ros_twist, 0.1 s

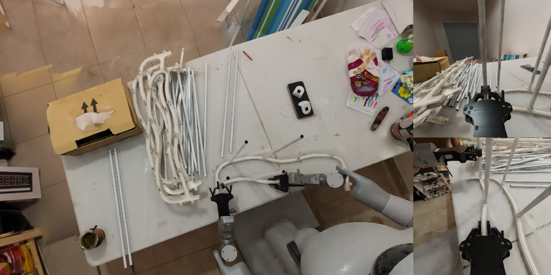R 271 -13 16, 38 75 -53, 89 -46 -1, 15. L 367 196 110, 94 -35 0, -35 -94 0, 10. Camera 366 258 1231, 17 -9 -98, -46 -89 0

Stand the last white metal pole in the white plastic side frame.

right_twist: {linear: {x: 0.000, y: 0.000, z: 0.000}, angular: {x: 0.00, y: 0.00, z: 0.00}}
right_gripper: {position: 0.000}
left_twist: {linear: {x: -0.001, y: 0.001, z: -0.038}, angular: {x: 0.00, y: 0.00, z: 0.00}}
left_gripper: {position: 0.000}
